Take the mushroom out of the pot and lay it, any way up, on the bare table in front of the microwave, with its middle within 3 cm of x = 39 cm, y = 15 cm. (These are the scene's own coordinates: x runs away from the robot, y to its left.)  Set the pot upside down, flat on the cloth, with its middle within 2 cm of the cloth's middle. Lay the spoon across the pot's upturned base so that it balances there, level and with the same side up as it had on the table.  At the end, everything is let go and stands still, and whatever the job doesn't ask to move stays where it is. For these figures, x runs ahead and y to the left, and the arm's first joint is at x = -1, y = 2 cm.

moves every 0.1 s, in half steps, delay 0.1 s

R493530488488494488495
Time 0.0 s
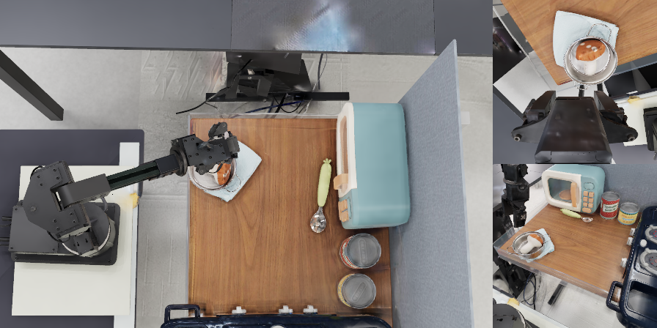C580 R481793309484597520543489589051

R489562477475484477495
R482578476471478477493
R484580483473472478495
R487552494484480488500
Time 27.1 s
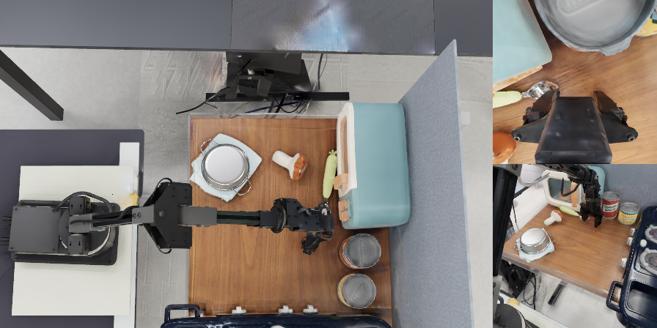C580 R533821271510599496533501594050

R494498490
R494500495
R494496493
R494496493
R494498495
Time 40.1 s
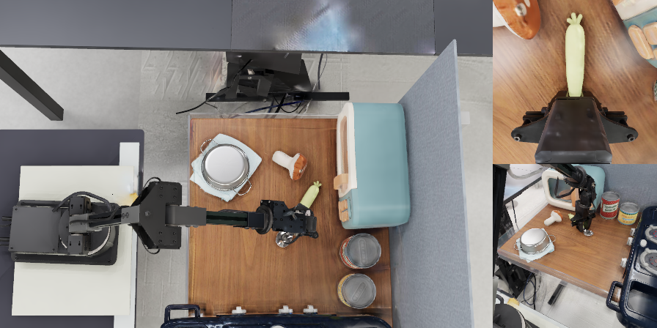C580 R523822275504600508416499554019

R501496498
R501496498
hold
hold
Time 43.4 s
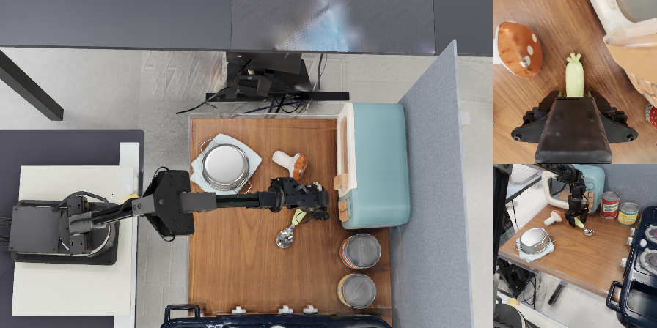C580 R528822283501600500415501553037

hold
R500502500
hold
R500502500500500500494
R499502502500500500494
R500502500501500498488
R500502500501500498488
R499500502500500500488
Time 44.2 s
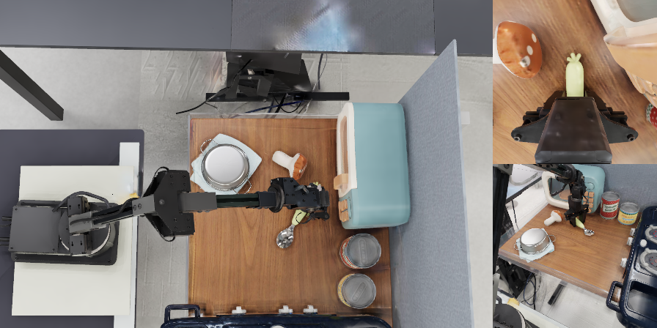C580 R528822283501600500416501554025

R500500500500500500488
R500500500500500500488
R500500500500500500494
R500500500500500500494
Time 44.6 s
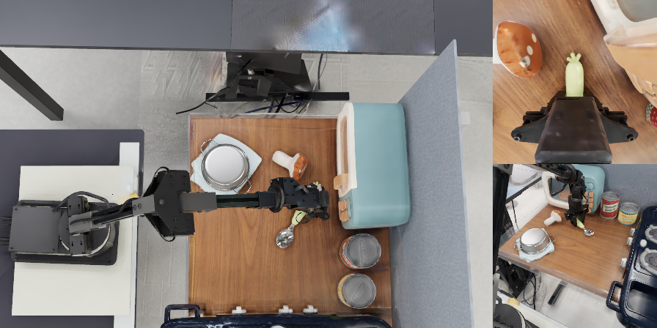C580 R528822283501600500416501554020

R498488499500500500494
R495474497500500500504
R491452496
R487436494
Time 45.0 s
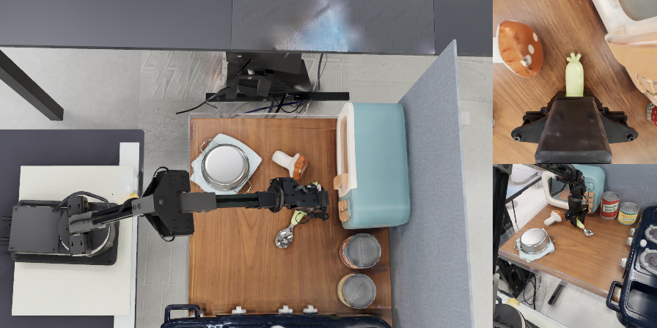C580 R527821283500600500416500554020

R492436494
R494450493
R494472495
R498486495
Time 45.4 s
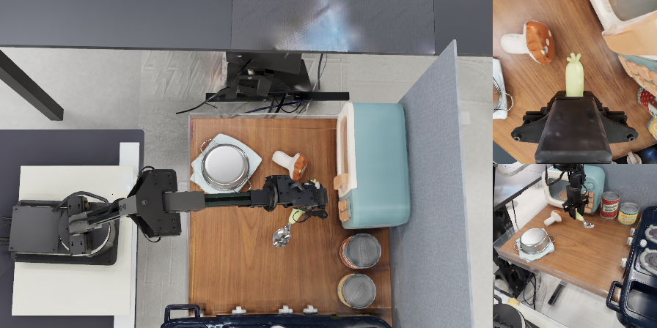C580 R526812282501600501416501554020

R499494497
R499494497
R499494497
R498494495
R499494497
R499496497
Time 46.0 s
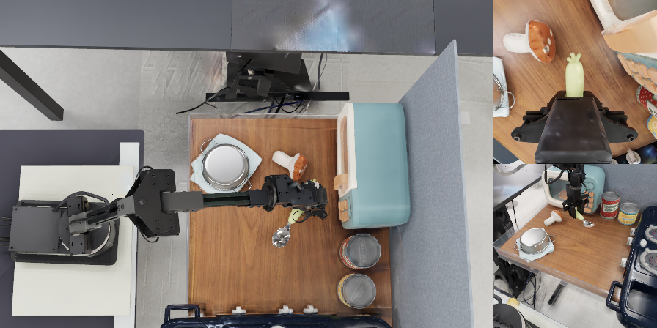C580 R526811282501600500416501554020

hold
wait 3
R483492512
R465486523
R433478548
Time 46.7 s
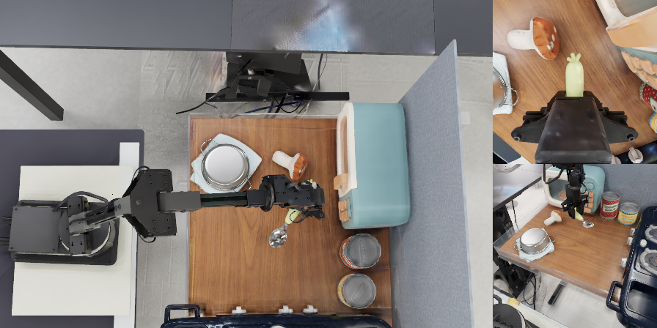C580 R523810282499600500416499554020

R408472574502500496500
R395474587502498492500
R393480591502496490500
R400502581503494495500
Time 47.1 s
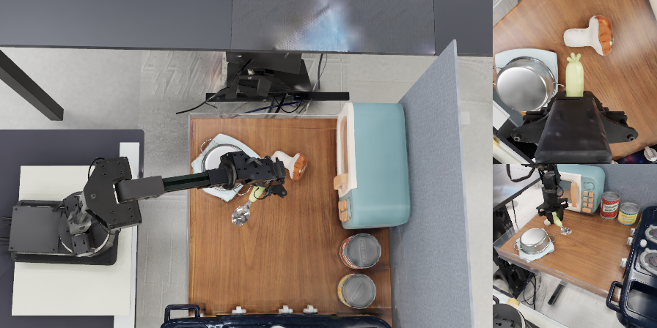C580 R504806295500600500418500557020

R413520572501492498500
R449532542499494502500
R482536520499494502500
R501526507
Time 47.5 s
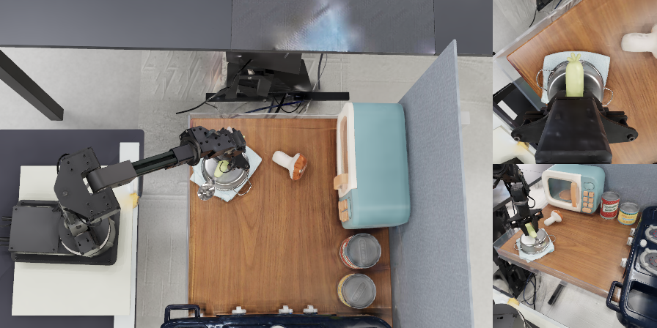C580 R490809305501600500415501553020

R501518503
R499512502
R501508503
R501508503
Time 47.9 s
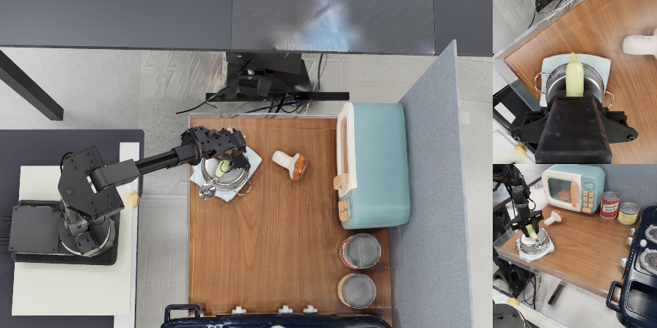C580 R490811306501600500415501553020

R502508501
R502508501
R499506502
hold
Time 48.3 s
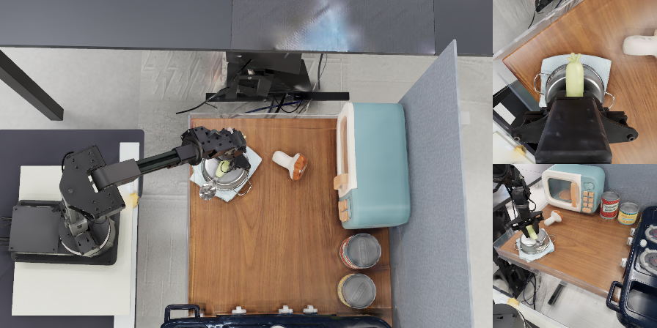C580 R490812306501600500415501553020

hold
hold
R500500500500500500517
R500500500500500500517
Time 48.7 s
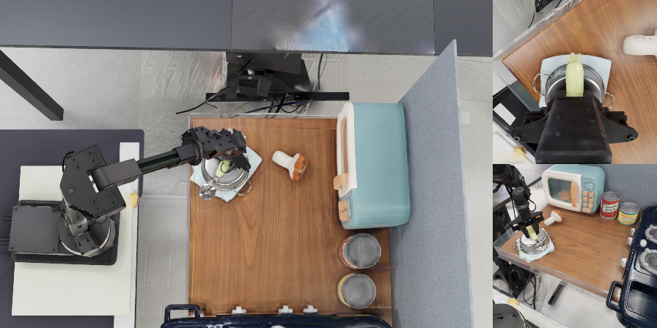C580 R490812306501600500416501553023

R500500500500500500512
hold
hold
hold
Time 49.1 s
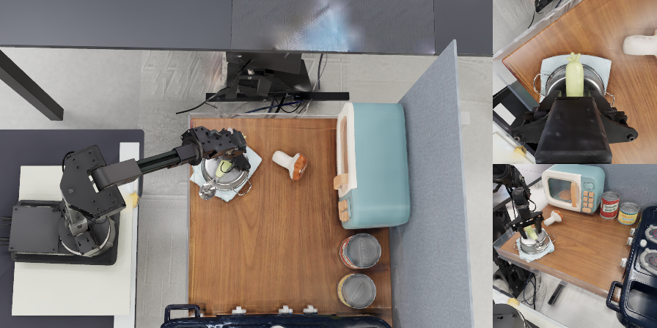C580 R490812306501600500416501553037

hold
R500488500
R500474500
R506442487503496495500
R510412474504494491500
R526418441503496493513
R536438409501500498513
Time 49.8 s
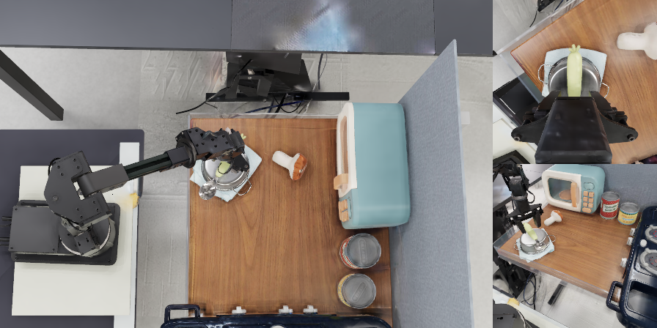C580 R490803303502600500414501550040

R531466415498508504507
R524482436499512502500
R512490466
R504492486
